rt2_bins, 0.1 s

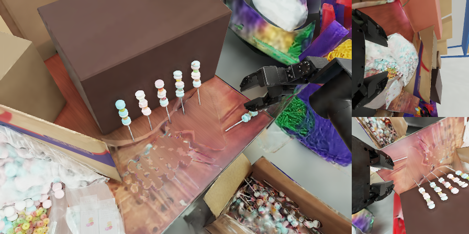R 502 -467 93, 34 38 -86, 94 -15 30, 40. L 263 434 265, 75 -32 -58, -40 -92 0, 82. Camera 142 -48 853, 43 -21 -88, -36 -93 4

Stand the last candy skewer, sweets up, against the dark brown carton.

0 125 123 125 119 135 136 129 128 128 128 128 128 128 0
